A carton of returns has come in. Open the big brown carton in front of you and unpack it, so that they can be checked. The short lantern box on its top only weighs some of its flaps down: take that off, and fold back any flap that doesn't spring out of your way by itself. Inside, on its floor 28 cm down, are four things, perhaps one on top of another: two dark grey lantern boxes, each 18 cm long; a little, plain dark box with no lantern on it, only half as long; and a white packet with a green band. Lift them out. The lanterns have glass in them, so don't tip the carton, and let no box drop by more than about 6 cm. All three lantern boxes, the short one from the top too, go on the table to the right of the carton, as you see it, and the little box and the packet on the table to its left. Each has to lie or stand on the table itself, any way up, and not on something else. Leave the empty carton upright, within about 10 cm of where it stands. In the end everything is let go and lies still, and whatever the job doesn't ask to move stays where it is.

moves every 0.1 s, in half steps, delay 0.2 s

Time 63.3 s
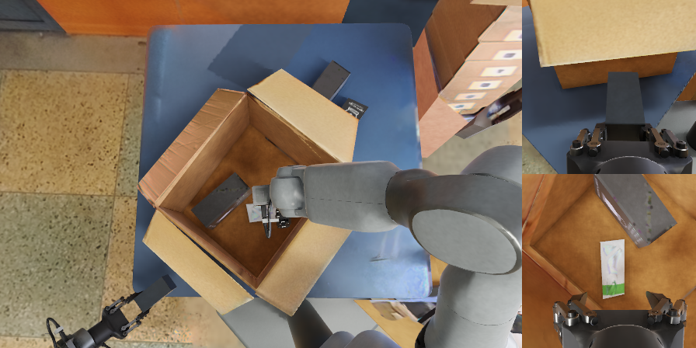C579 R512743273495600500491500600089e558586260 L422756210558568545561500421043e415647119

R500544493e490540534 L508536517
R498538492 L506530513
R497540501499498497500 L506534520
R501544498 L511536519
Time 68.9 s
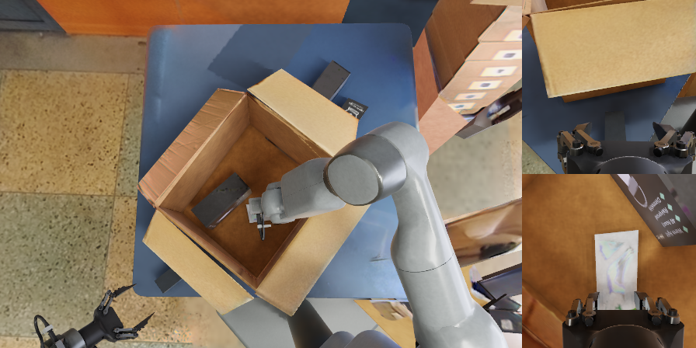C579 R512783272499600500489500599050e545621278 L424737212556573540558501418089e417644110

R502444501 L532436524499506504500
R497430505 L533440522497506505500
R497428505502498501490 L535440523497508505500
R498428503501496503490 L539444525498508506500
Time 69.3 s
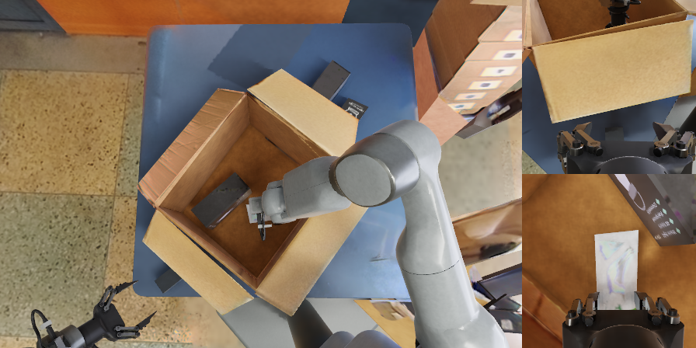C579 R512777272499600500489500599050e547615277 L430724216554575537555501417089e418642109

R498428503 L541446529498508506500
R499428504501496503490 L544448528497508505500
R498428503 L544450528497506505500
R499428504501496503490e524438463 L545454530498506506500e496484528
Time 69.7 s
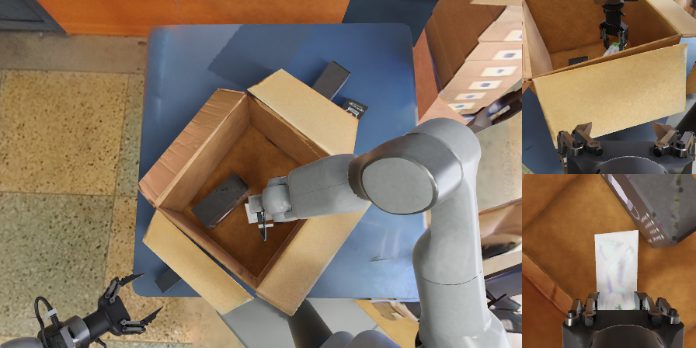C579 R512763271498600499486501599050e553604273 L437713221553578533551501414089e417637113

R495428504e521438457 L547456533498508506500
R497428508503496502490 L549460535498508503500
R498428503502496504490 L549462535498506503500
R499428502501494503490 L548468536497506505500
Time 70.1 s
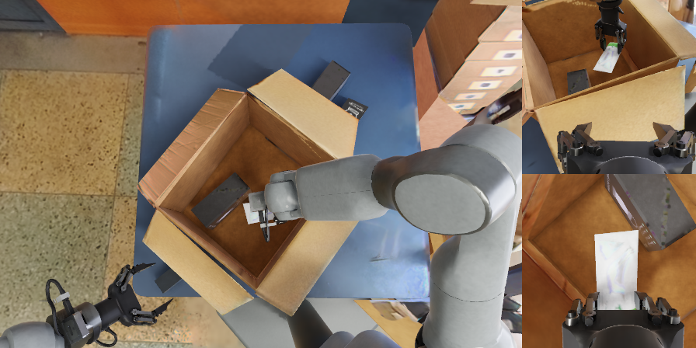C579 R511749271496600498483501599050e559593267 L446703227551581529548501412089e417633119

R498428503499494504490e526448450 L551470538498506506500
R495428504501496506490e523448443 L552474541498504506500
R497428508505494503490 L552476541498504503500
R495428504502494504490 L554478542498506503500
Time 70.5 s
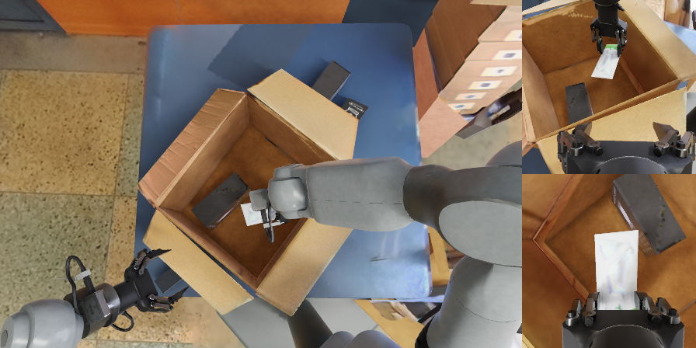C579 R511735270493600496479502598050e566584260 L456697235550583526545501411089e417628129

R496428502499494504490 L551480543498504506500
R496428502501494506490e532464451 L551480543498504506500
R493428503501496506490e528466446 L551482543499506504500
R497456505 L527490527
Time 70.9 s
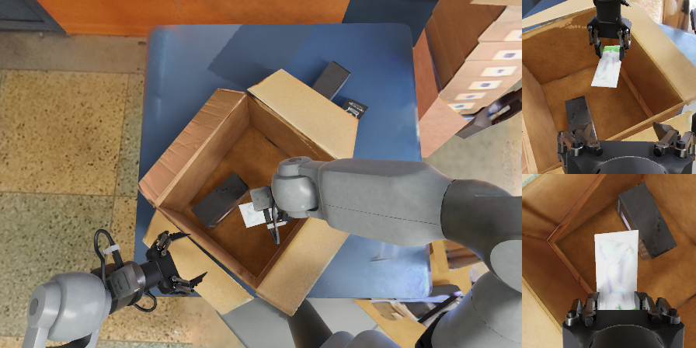C579 R510721269491599496474502597050e573577251 L467693243548585522542500409089e418623140

R492464502502496504490 L525490524499502502500
R492462495501492503490 L529490529e518472538
R487460494501492506490 L534488529499502504500e521466540
R489474498 L511496517
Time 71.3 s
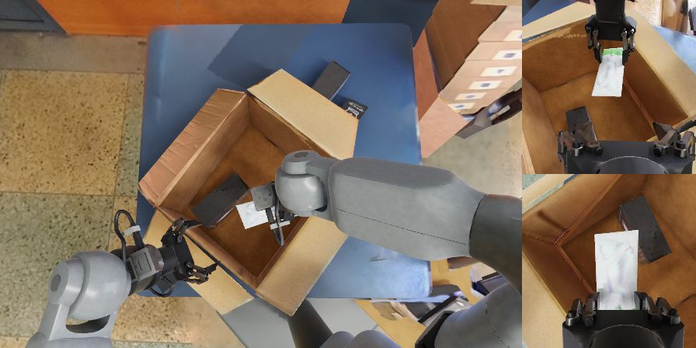C579 R509712268489599495471502596050e577572245 L475690249547586521540500408089e421620148

R492480495501498503490e503490481 L511496512
R491480492501496503490e500490481 L512496515499500502500
R492480495501496503490 L516496515e517474521
R493484496501496503490 L513494513e518470516
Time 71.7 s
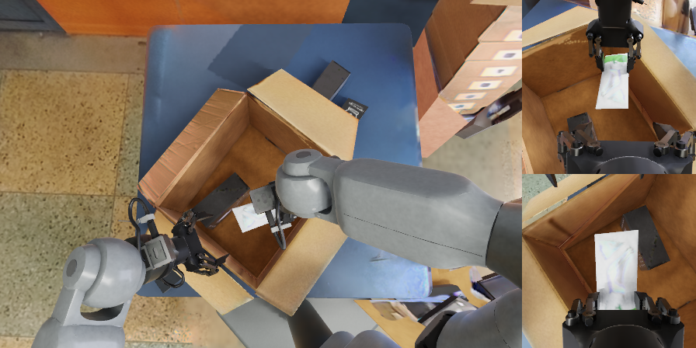C579 R507707267486599494467501594050e579571242 L479689252546587520539500408089e423616153

R491486496 L505498510499502502500
R492486495501496503490 L508498510
R493486496 L511498509
R493486496501496503490 L511498509e516478513
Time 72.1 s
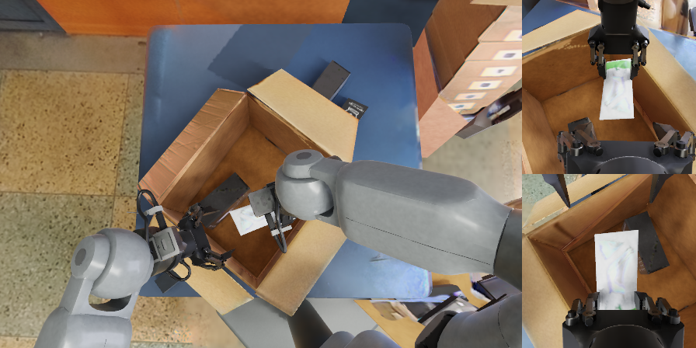C579 R506704266485599494465500594050e580570240 L482688255546587519538500407089e426612156

R494490498 L506498509e518474509
R496494499 L495502504
R497496501 L496502502
hold
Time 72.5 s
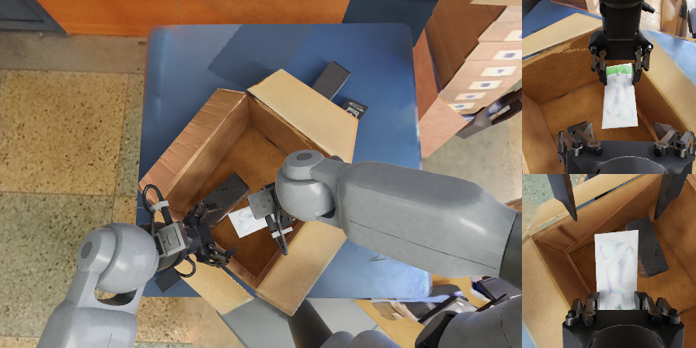C579 R505703265484599494463500593050e581570240 L484687256546587518538500407089e428609158

hold
L508520505
L520536510
L527546506
L524540504
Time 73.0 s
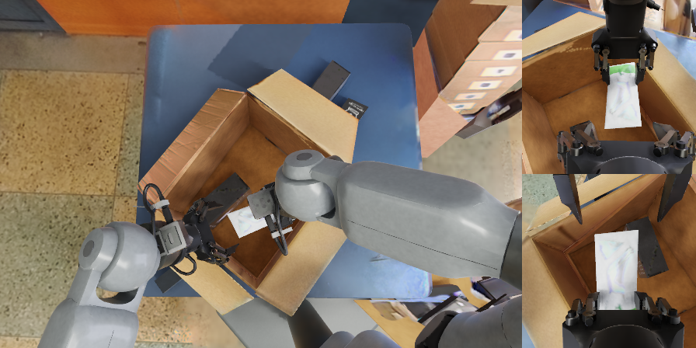C579 R505702265484599494462500593050e581570239 L484689257545587520538501408089e429609159

L519532503e511494519
L512520500e513486513
L507516500
L508516503
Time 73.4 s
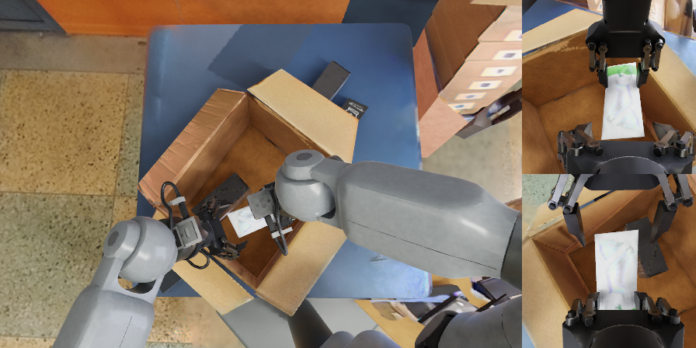C579 R505702265484599494462500593050e581570239 L489696259546587519538500407089e429611163

L512518500
L510516499
L510516499e510494511
L509516501e510492511
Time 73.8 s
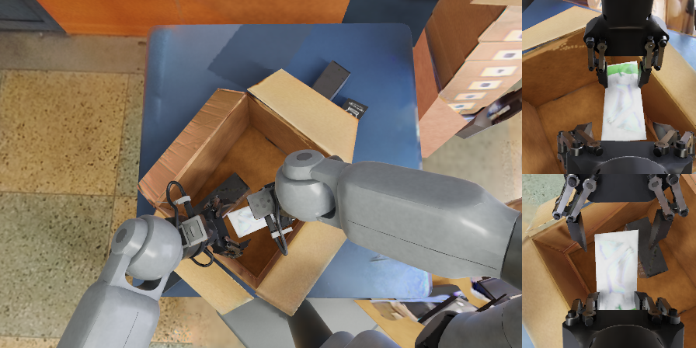C579 R504702265484599494462500593050e581570239 L490698259545587519538501407089e430610165

L506514502
L504508501
L503506499
L501504498
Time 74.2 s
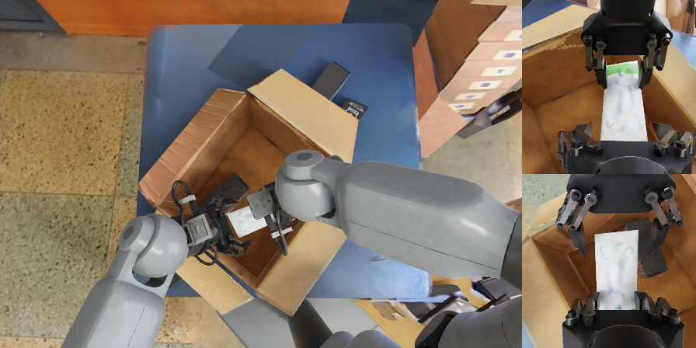C579 R504702265484599494462500593050e581570239 L491701260545587519538500407089e431610166

L501502498
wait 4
L501502498499500502460
L501502498499500502460
L500500500500500500460
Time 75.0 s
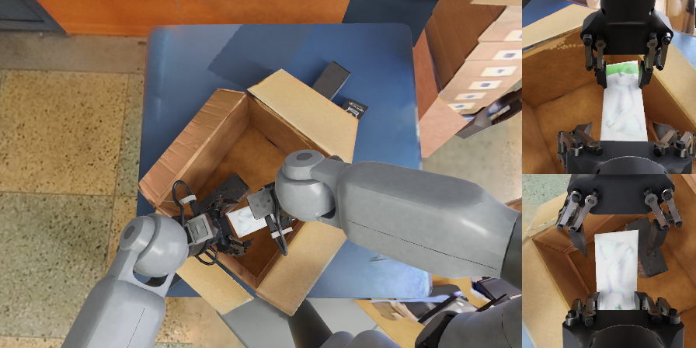C579 R504702265484599494462500593050e581570239 L491701260545587519538500407083e431610167

L499498502502500501460
L500500500500500500460
L500500500500500500460
L500500500500500500460
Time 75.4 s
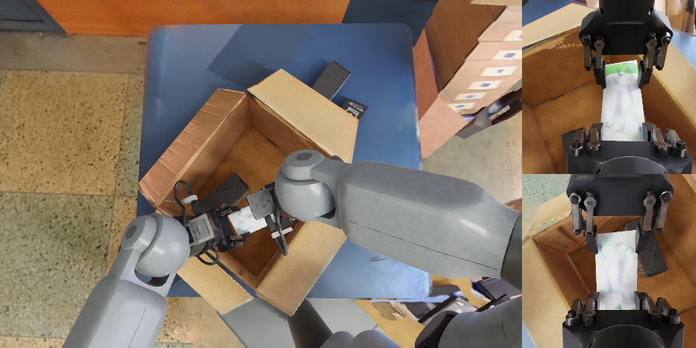C579 R505702265484599494463500593050e581570239 L492701260545587518538500407052e432610167

hold
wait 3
R500500500500500500540 L500498500
R500500500500500500540 L500496500
R500500500500500500535 L500496500
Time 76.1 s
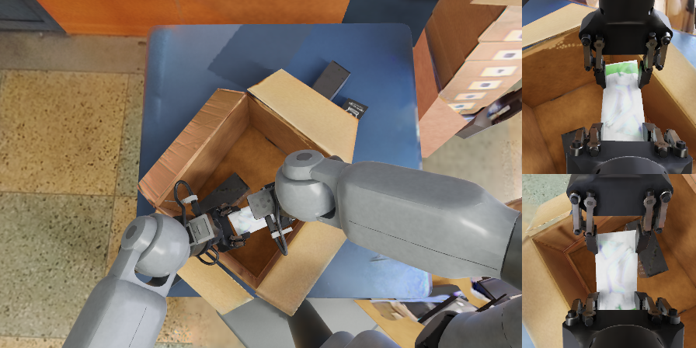C579 R505702265484599494463500593052e581570239 L492701260545587518538500407052e432610167

R500500500500500500516 L500494500
L475496491
L451498480
L433500475
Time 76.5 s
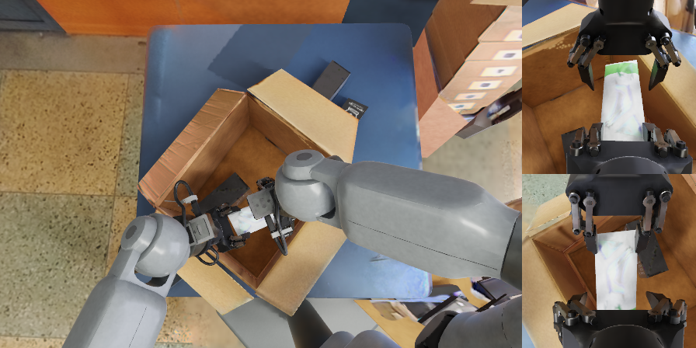C579 R505702265484599494463500593089e581570239 L491701259545587518537500407052e431609166

L434496473
L435496475
L434498476
L434502473500496500490
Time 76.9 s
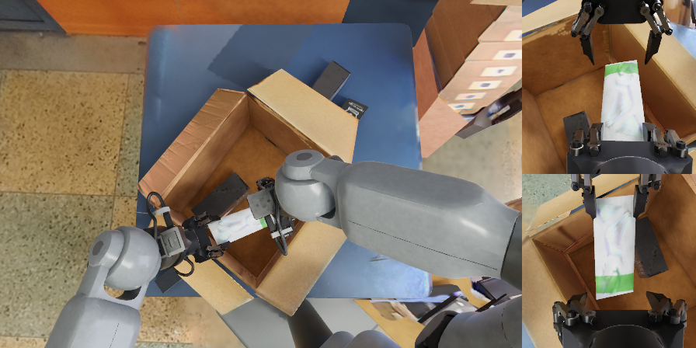C579 R505702265484599494463500593089e581570239 L479701254545587518537500407052e428610159

L432502472501494498490
L435504472502494497490
L434506473504492498490e478526450
L435508472501492498490e478528452
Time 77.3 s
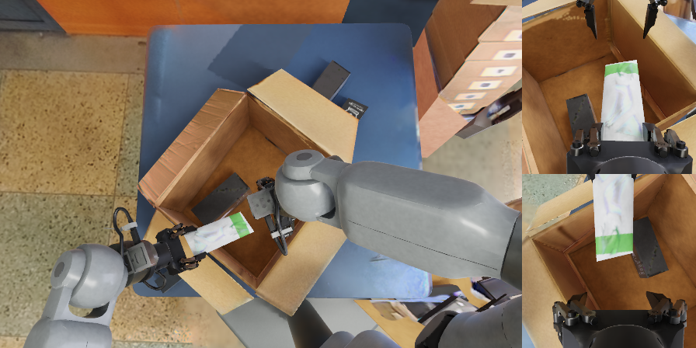C579 R505702265484599494463500593089e581570239 L466701248546587520539500408053e425612150

L440506471501494496490
L438506474502494497490
L434508473501492498490
L435510472501494498490
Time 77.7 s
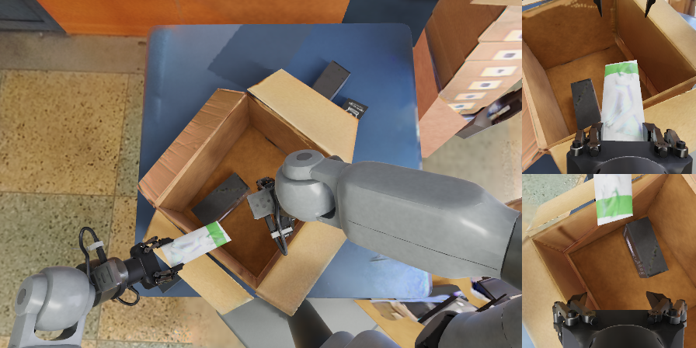C579 R505702265484599494463500593089e581570239 L453703242546586523543501410053e421616141

L435508472502494497490
L433510471502492497490e491526463
L433510471501492498490e491526466
L437506473502494497490
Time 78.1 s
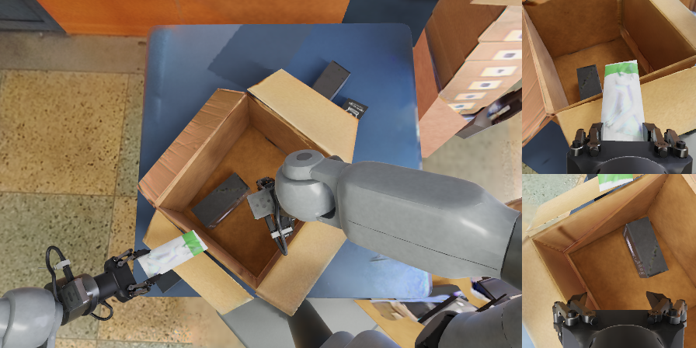C579 R505702265484599494463500593089e581570239 L439704236547585526547501412053e419619133

L435504475502494497490
L432508472501492498490
L433510471501492498490
L435512472502492497490
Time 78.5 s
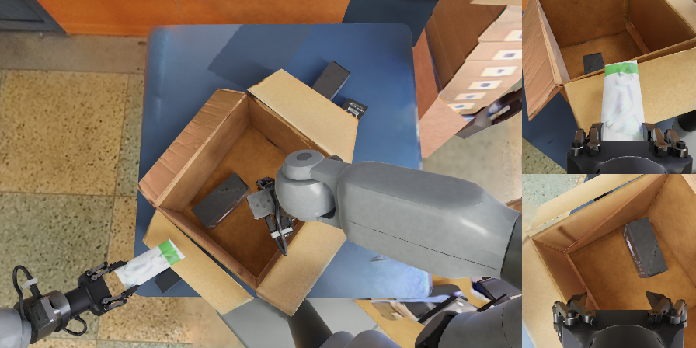C579 R505702265484599494463500593089e581570239 L427706230547583529551501414053e418624128

R500498500 L435516472502492497490
R500496500 L436526470502490497490
R500494500 L439530472502490497490
R477498509505492503500 L445540474501492496490
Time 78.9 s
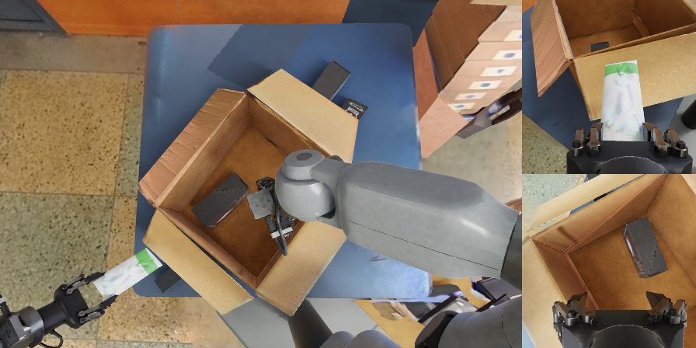C579 R504702265484599494463500593089e581570239 L414708225547582533555502416053e417627124

R455502518508484505500 L450548477499492497490
R444508520511480505500 L458558480499492497490
R441510521513480506500 L465562484501494498490
R441512521513480506500e478520538 L476568489501494498490
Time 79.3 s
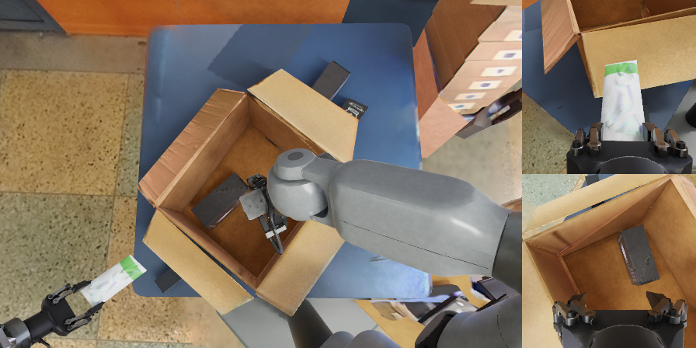C579 R498701268481598497456494590089e579570241 L404717220547580536559501419053e416632124

R443512522513480506500e482526546 L484570492501494498490
R441518517512478508500 L492570495499494497490
R443526518513474509500 L495570497
R454542515506484502500e464534548 L497570501501496498490
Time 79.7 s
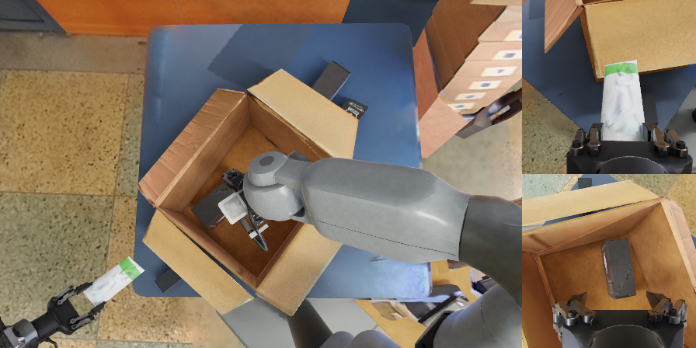C579 R486703273476597504443483581089e573574247 L400731218547579539562501422053e415638125

R465552513499494494500e460546557 L500572500
R473562509494498494500 L500572500501494498490
R484568506495500492500 L502570504499494497490
R490570505495500492500 L506570506
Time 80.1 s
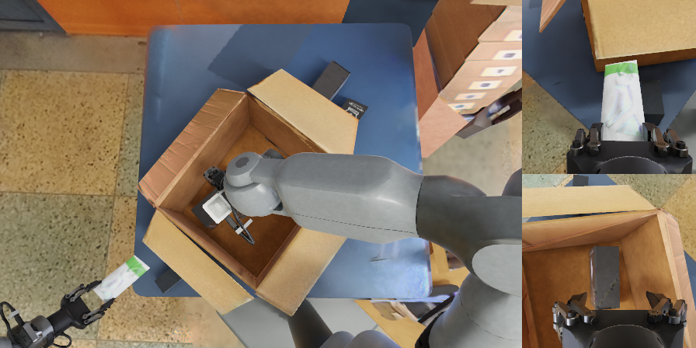C579 R476710277474597505436479574089e566580255 L399745218547579541565501424053e414644128

R491570503495500492500e467554547 L507570512501496498490e501548517
R491572506494500491500e469560551 L512566518e502550518
R491572503491500492500 L516564523
R493570507490500489500 L521558533
